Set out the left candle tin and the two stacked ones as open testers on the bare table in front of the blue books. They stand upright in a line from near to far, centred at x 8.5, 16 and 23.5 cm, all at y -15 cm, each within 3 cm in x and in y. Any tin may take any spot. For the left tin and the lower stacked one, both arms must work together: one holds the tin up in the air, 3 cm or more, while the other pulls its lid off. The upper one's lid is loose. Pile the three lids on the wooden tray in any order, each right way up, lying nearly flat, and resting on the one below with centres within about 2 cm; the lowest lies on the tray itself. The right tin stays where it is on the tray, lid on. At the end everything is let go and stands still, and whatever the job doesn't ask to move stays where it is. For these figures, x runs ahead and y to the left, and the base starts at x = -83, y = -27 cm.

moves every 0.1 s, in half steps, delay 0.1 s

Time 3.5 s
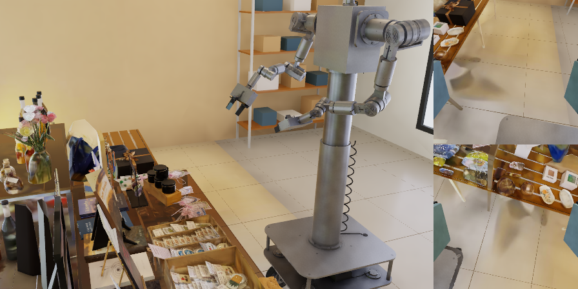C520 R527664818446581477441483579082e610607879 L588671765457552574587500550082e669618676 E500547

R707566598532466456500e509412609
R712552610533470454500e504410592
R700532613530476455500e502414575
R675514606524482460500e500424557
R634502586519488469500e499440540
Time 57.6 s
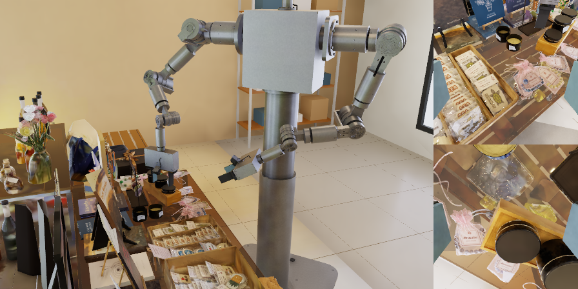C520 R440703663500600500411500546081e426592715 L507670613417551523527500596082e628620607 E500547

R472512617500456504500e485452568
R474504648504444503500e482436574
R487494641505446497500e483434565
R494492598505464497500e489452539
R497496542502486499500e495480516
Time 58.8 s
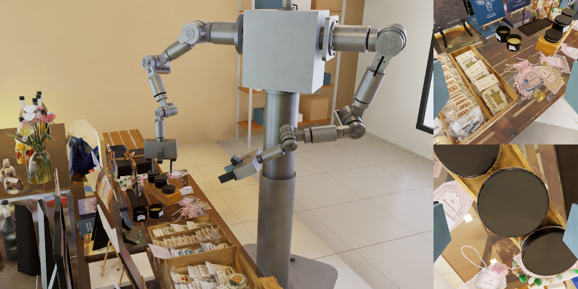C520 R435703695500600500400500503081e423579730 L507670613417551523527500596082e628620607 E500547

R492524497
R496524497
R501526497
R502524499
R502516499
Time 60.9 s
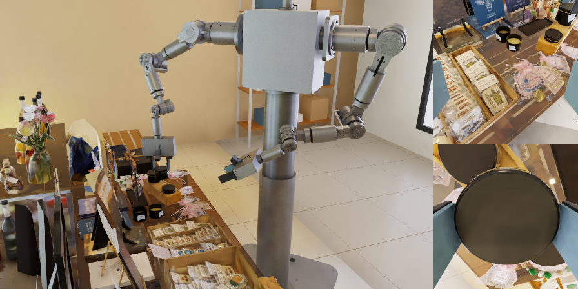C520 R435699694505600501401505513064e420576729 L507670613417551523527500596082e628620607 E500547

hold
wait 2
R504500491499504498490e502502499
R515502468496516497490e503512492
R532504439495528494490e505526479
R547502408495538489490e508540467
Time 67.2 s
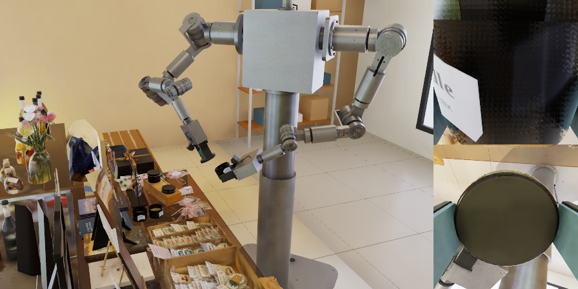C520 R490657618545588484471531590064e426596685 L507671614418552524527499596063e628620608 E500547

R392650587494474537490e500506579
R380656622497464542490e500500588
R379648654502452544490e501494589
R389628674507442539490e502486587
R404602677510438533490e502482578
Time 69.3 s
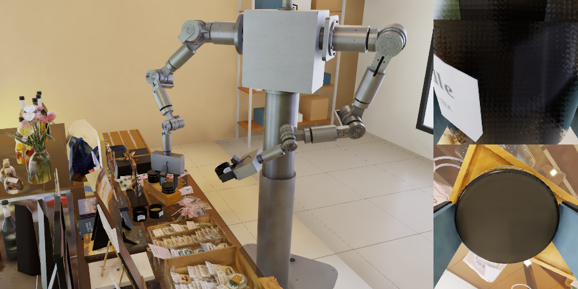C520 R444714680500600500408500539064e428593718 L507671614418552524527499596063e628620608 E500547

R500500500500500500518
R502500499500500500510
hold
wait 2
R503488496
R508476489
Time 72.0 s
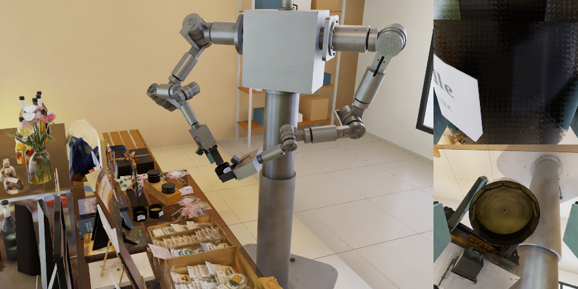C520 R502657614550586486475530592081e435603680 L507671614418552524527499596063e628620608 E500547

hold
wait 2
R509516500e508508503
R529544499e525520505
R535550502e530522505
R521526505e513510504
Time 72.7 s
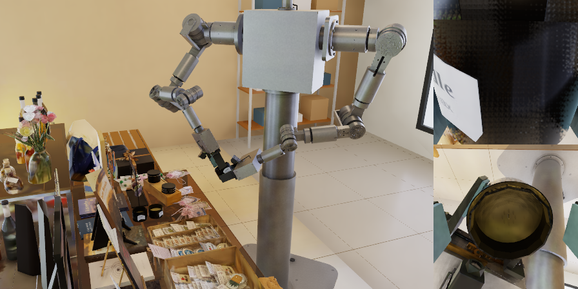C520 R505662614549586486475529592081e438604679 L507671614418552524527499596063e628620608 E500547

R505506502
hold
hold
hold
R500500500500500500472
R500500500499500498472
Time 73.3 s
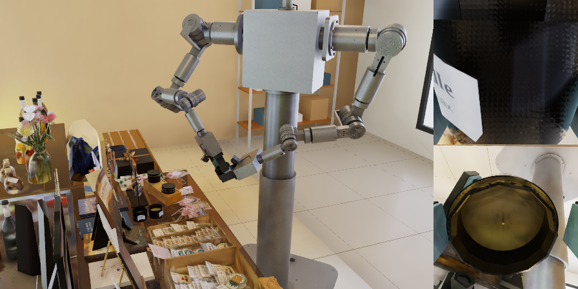C520 R507665614549586487474529592075e440606679 L507671614418552524527499596063e628620608 E500547

R500500500500500500486
R501500502500500500491
R500500500500500500491
R500500500500500500491
L502502499500500500519
L500502500500500500519
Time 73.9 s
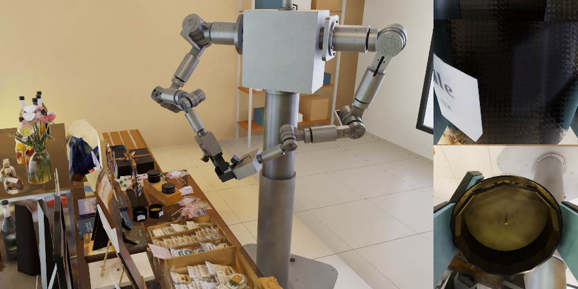C520 R507664614550586486475529592064e440606679 L507671614418551524527500596068e628620608 E500547

L500500500500500500510
hold
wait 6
R490492503
R480484506
R469478509
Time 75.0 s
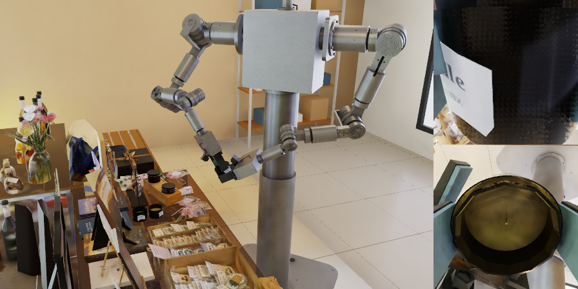C520 R506663615550586486475529592064e439605680 L507670614417551524527500596082e628620608 E500547

R460474509
R473486505
R491496500
hold
hold
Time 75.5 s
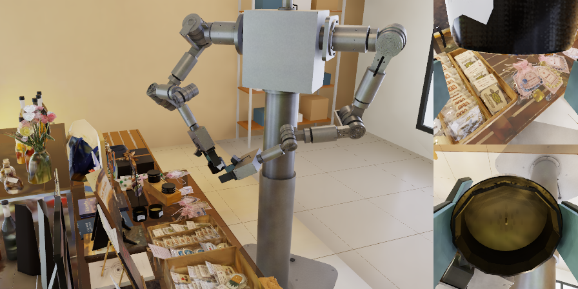C520 R500660616549586487475529592064e435603682 L507670614417551524527500596082e628620608 E500547

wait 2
R487520502502504504490e501502506
R458566510505510513490e501504520
R416622529510516524490e502506535
R380662559516518535490e501508546
R357674593517514543490e502506553
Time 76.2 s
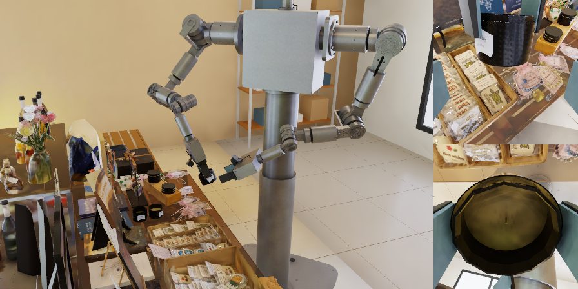C520 R487678620536592486479522595064e435603687 L507670614417551524527500596082e628620608 E500547

R350664619518506545490e503506555
R359636628516498541490e503504550
R386596615515494533490e502500539
R432554578510494520490e501500524
R475520531504498507490e501500511
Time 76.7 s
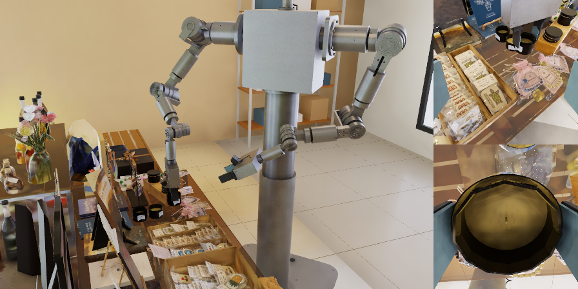C520 R453712648502600499477501597064e435604698 L507670614417551524527500596082e628620608 E500547

R495504507
hold
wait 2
R499512498
R501524497
R501528497
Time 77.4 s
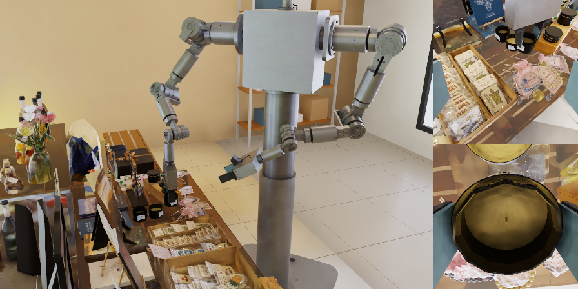C520 R450715650500600500477500597064e436605699 L507670614417551524527500596082e628620608 E500547

R501522497
R500522500
R500526500
R502528499
R502526499
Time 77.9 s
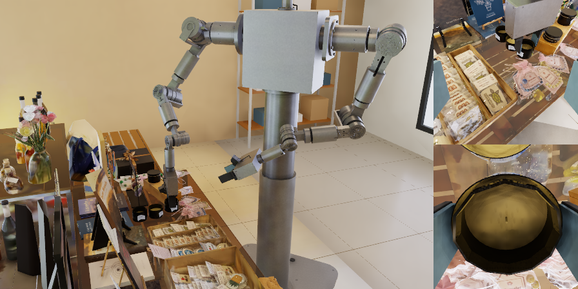C520 R450722650500600500477500597064e439607696 L507670614417551524527500596082e628620608 E500547

R500516500
R500508500
R500504500500500500519
R502502499500500500519
R502500499500500500510
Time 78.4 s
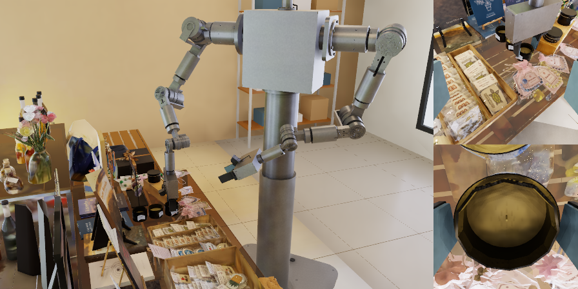C520 R450725650500600500477500597077e441608695 L507670614417551524527500596082e628620608 E500547

hold
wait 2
R500482500
R500460500
R477440494
R457428486
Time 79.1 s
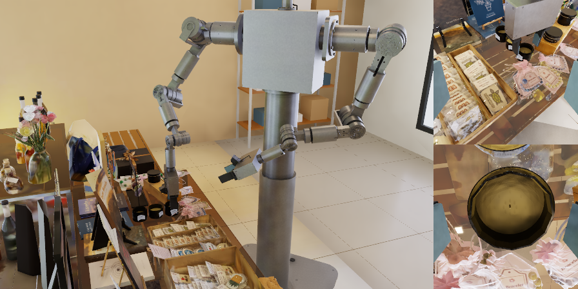C520 R451719649500600500476500597082e438606697 L507670614417551524527500596082e628620608 E500547

R443418482
R443414482
R443414480
R442414478
R451428483
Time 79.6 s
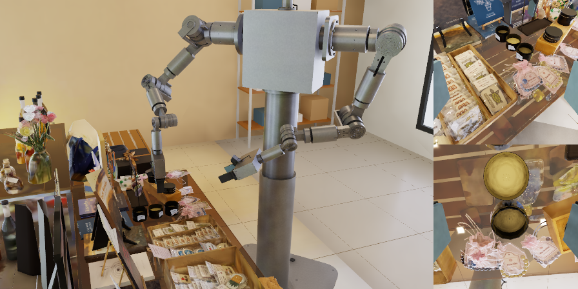C520 R437697645501600500476500597082e426596700 L507670614417551524527500596082e628620608 E500547

R461442486
R480470492
R494492496
hold
hold
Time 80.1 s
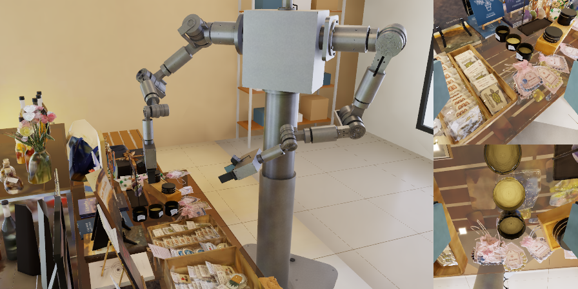C520 R431687642500600499477501597082e421590700 L507670614417551524527500596082e628620608 E500547

hold
hold
hold
hold
hold
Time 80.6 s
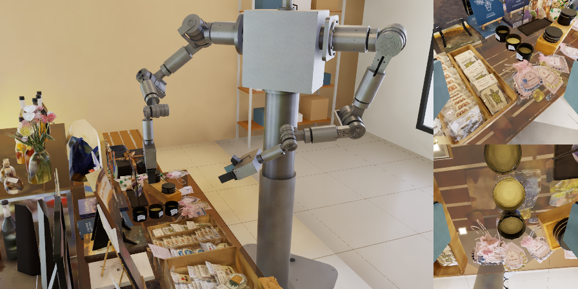C520 R431687642500600499477501597082e421590700 L507670614417551524527500596082e628620608 E500547

hold
hold
hold
hold
hold
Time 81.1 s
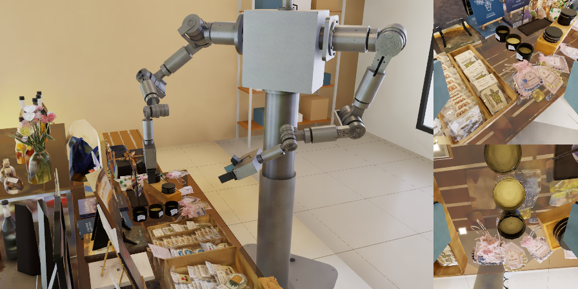C520 R431687642500600499477501597082e421590700 L507670614417551524527500596082e628620608 E500547

done
